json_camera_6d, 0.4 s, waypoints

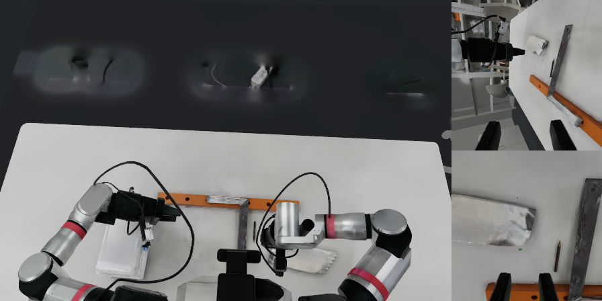R 177 314 1200, 1 42 91, -100 -6 4, 27. L -166 208 1128, 93 24 28, -36 44 82, 50. Camera 1352, -1 -42 -91
{"right": {"position": [0.177, 0.314, 1.200], "rotation": [-0.068, 0.904, -0.423, -0.998, -0.057, 0.038], "gripper": 0.027}, "left": {"position": [-0.166, 0.208, 1.128], "rotation": [-0.069, 0.864, -0.500, -0.365, 0.444, 0.818], "gripper": 0.050}}

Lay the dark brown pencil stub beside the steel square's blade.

{"right": {"position": [0.249, 0.269, 1.174], "rotation": [-0.078, 0.908, -0.412, -0.997, -0.065, 0.046], "gripper": 0.050}, "left": {"position": [-0.166, 0.208, 1.128], "rotation": [-0.068, 0.864, -0.499, -0.366, 0.443, 0.818], "gripper": 0.050}}
